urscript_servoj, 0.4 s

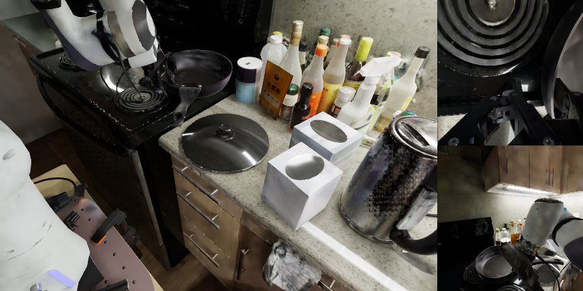R joints 14 5 8 -147 -34 172 137, 473 230 106, 34 8 -94, 92 15 35, 40. Camera 73 -393 534, 52 52 -68, 71 -71 0
servoj([0.2484, 0.0857, 0.1429, -2.5702, -0.5981, 3.0032, 2.3978])
rq_move(139)

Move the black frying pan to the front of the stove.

servoj([0.2554, 0.1468, 0.1273, -2.5206, -0.6352, 3.0215, 2.4229])
rq_move(255)
